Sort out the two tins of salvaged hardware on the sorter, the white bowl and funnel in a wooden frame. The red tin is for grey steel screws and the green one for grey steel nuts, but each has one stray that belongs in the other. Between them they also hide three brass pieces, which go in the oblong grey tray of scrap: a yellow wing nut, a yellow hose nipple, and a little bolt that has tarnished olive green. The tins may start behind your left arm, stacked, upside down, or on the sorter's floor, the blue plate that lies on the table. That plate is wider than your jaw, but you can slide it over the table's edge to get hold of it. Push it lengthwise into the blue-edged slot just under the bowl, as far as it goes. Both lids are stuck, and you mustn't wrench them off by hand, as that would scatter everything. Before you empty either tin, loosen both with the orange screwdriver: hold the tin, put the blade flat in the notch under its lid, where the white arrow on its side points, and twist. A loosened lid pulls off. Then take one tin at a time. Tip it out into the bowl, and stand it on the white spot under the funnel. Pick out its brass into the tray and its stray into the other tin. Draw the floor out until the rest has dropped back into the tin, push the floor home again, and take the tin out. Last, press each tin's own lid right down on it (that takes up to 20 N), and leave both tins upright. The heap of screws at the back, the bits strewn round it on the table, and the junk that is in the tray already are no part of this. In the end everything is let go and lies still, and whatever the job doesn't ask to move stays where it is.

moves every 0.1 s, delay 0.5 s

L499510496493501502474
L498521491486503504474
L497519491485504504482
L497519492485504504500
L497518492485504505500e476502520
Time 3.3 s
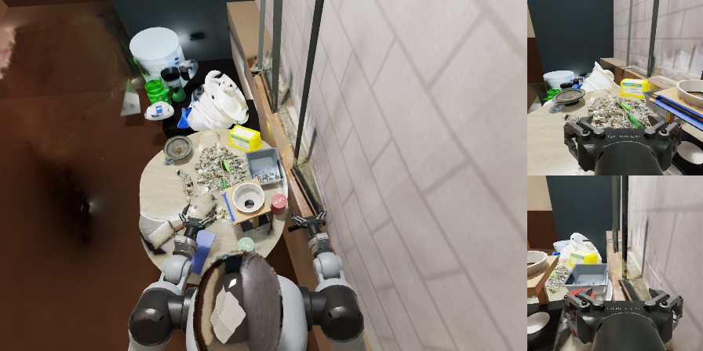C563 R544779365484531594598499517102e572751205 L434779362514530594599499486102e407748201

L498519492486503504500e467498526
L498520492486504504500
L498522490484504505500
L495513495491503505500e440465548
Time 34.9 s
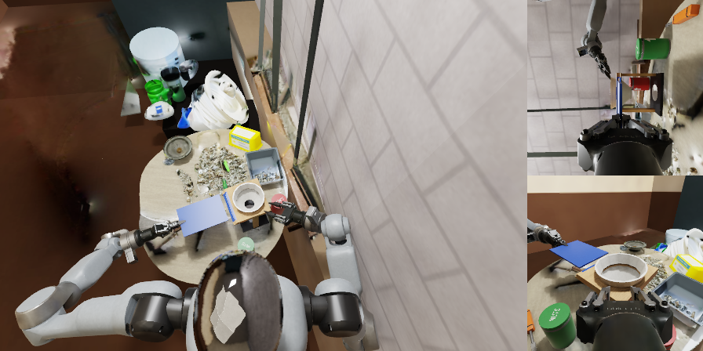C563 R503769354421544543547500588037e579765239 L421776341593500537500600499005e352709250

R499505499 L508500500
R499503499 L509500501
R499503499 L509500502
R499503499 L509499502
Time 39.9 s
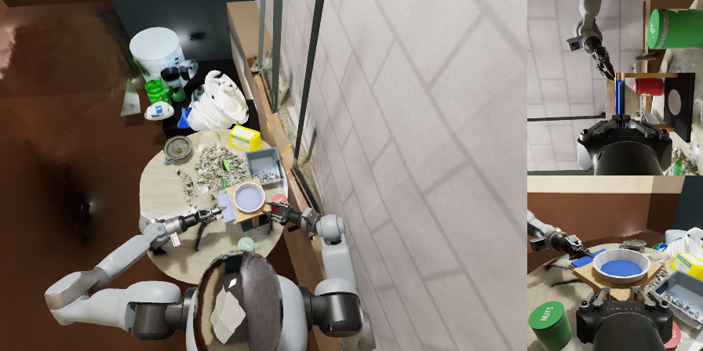C563 R500775356421543544548499588037e577766239 L462777357593501538499600499005e357723262

R501505498 L502500498
R501505498 L502500498
R501505498 L502500498
R501505498 L502500498
R501505498 L502499498
R501505498 L502499498500501500515
R501505498 L502500498500501500515
R501505498 L500500499500500500511
R501505498 L499502500
R501505498 L498503500
R501505498 L497504501
R501505498 L497504501
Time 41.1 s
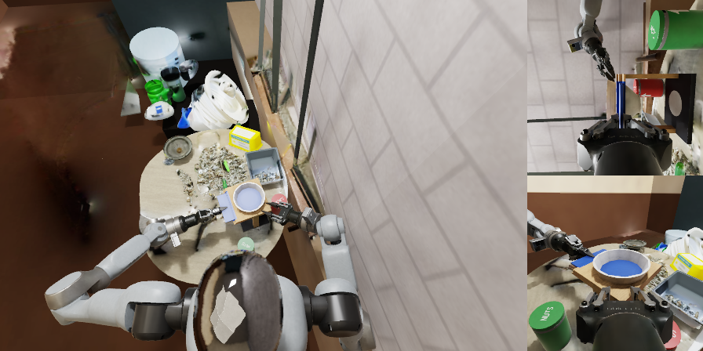C563 R500775356421543544548499588037e577766239 L463776356593500537500600500013e357723262

R507492495498502500540 L486504496
R514478491498504499540 L475504492
R512477493501503499540 L476506494
R513493493502508500528 L480508492495499501530
R517512489500515500516 L479509486492499501530
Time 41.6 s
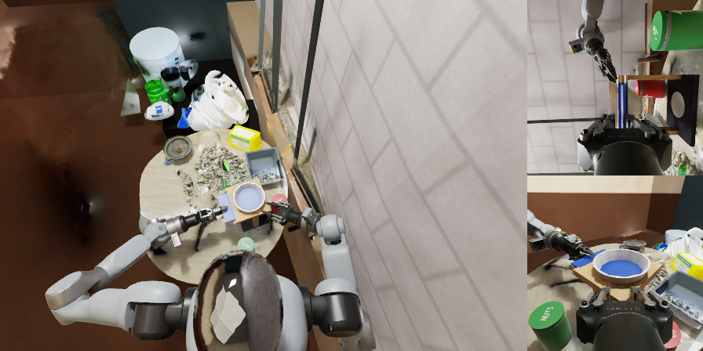C563 R500775356421543544548499588037e577766239 L463776356593500537500600500019e357723262

R518518486499518499507 L484513481487498501520
R517517487500518499500 L493515477483498500505
R516517493500518500500 L498516473481499500500
R515519497499518500500e480481465 L498516474481498501500e494477501
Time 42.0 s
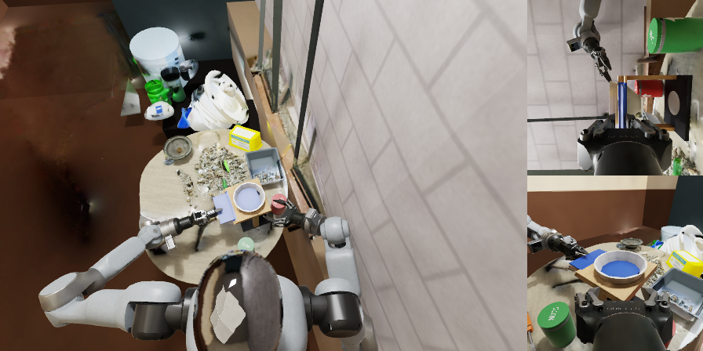C563 R504770353423545545551501586077e578765236 L458776353593499537501600500020e355720261

R512518504499518500500e488486477 L498516474482498501500
R508519507499517500500 L498515474481499500500
R506519515500518500500 L498515474481498500500
R505520520500518500500e478505503 L498516474481498501500
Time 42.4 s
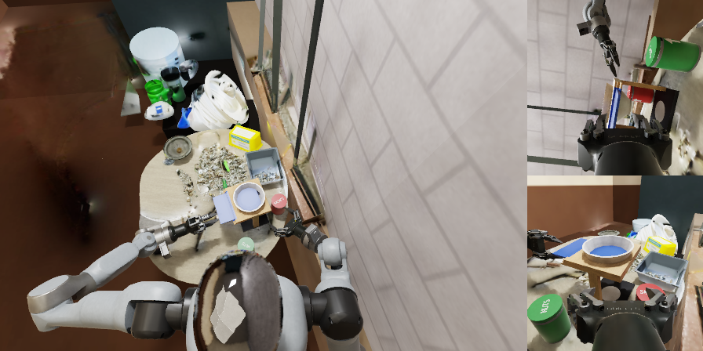C563 R513780349439547564573500569093e565759214 L452780346592506539503598480050e352711258

R504519523499518501500e485508510 L498516473481499500500
R503519523499517500500 L497514474482499500500
R500508515500510501500 L497516473481498501500
R497500506e513504505 L497515473481498501500
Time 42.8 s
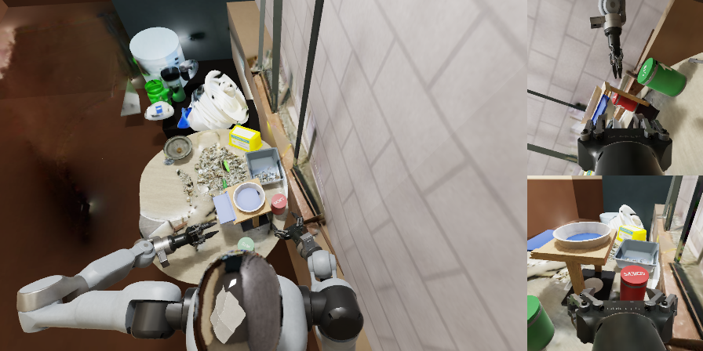C563 R519789352460549577589500546093e556755205 L452785336591515539506589454050e350704258

R502496503e529503504 L498515473481498500500
R501496502 L497515473481498500500
R500495503 L497515473481499500500
R501495503e522501505 L496515474481499500500
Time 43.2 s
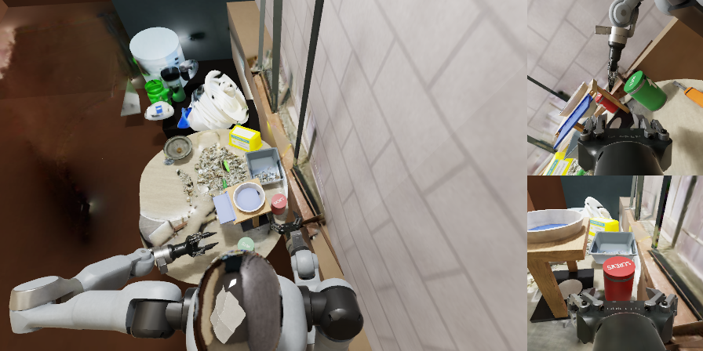C563 R522798359480551584597499524093e546757207 L452790328590523537508575434050e349699258

R501495503e529501506 L496515474481498500500
R501495503 L496515473481498500500
R500495503 L496514475483499501500
R501495503e521500506 L496512480486499501500
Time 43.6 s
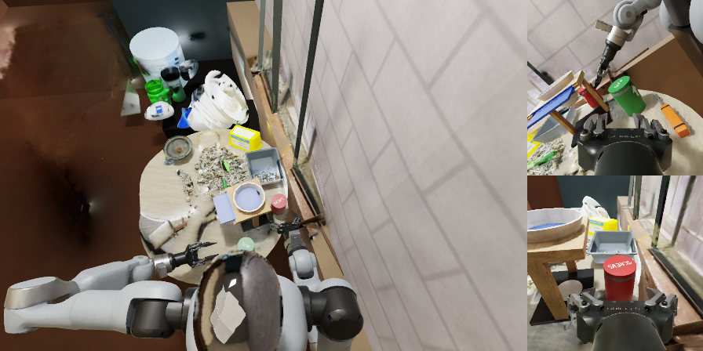C563 R521799360481551584598500522093e552758208 L453797316589532532513551415050e349695258

R501495503e527500507 L496510483489499501500
R500495503 L496507489493500501500
R499494503 L496506491494500501500
R500495503e516499506 L496507491494499501500
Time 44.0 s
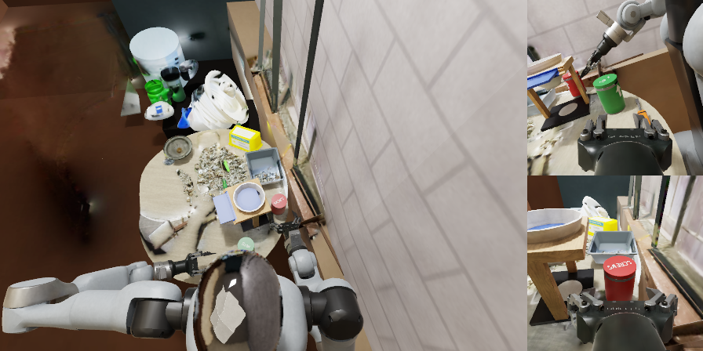C563 R521799360481551584598500522093e558758209 L453801307589537526516528405050e349694258

R501495503e520499507 L496507491494499501500
R500494503 L496507491494500501500
R500494503 L496507491494500501500
R501494503 L496508492494499501500
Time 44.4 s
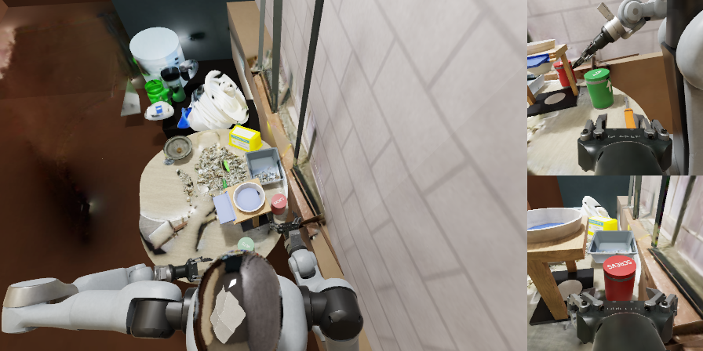C563 R521799360481552584598500522093e565758212 L453805301589540521517512402050e349694258

R501494503e514499506 L496507493495499501500
R501494504e514499506 L496505494
R500494504 L495504496
R499494503 L496504498
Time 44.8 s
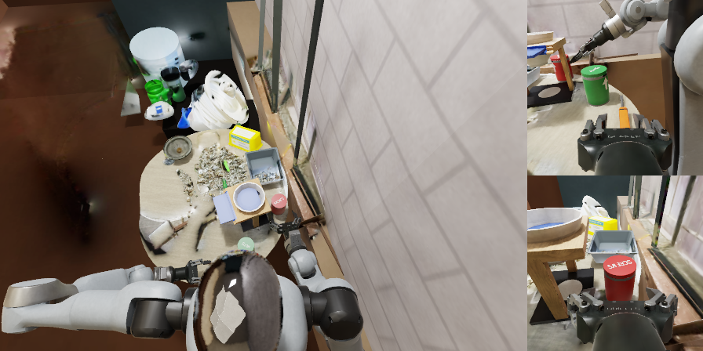C563 R521799360481552584598500522093e570758213 L453806298589542518518504402050e349694258

R500495503 L496504498
R500495503 L496504498
R500495503 L496504498
R501495503 L496504498
